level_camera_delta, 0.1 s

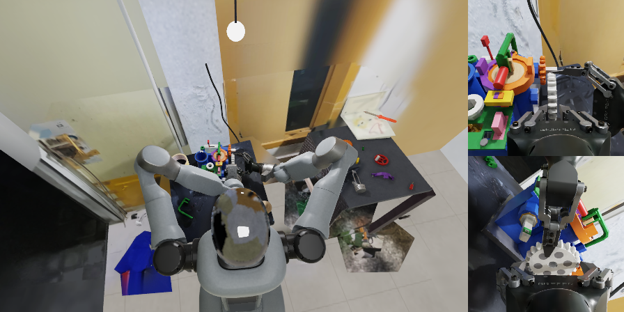R -28 1163 709, -86 28 42, 0 -84 54, 93. L -27 1149 675, 0 63 78, 100 0 0, 21. Camera 1247, -2 84 54, 100 2 0

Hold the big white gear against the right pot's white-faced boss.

R500499500500500500482 L500500499500500500479
